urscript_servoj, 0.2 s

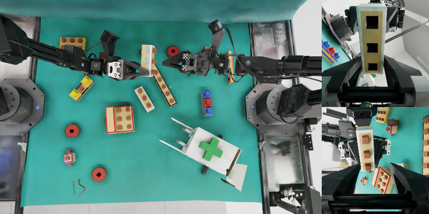R joints -19 -13 53 -24 -18 89, 109 -73 192, 18 90 -39, 28 -43 -86, 51. L joints 24 27 42 32 -87 -80, 86 0 171, -16 -95 25, -32 29 90, 31. Camera -145 -12 826, 18 -5 -98, 0 -100 5
servoj([-0.3391, -0.2269, 0.9282, -0.4242, -0.3226, 1.5606]) # right
rq_move(55) # right
servoj([0.4162, 0.4699, 0.7328, 0.5635, -1.5225, -1.4011]) # left
rq_move(134) # left

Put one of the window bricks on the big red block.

servoj([-0.3875, -0.1467, 0.8983, -0.4336, -0.4857, 1.5110]) # right
rq_move(54) # right
rq_move(255) # left
